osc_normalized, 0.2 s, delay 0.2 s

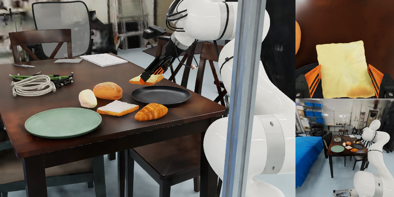R 906 -211 58, 60 27 -75, 45 -89 4, 100. Camera -499 533 508, 84 -44 -32, -46 -89 0

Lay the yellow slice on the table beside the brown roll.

[0.146, 0.108, -0.016, 0.036, -0.012, -0.038, 0.15]
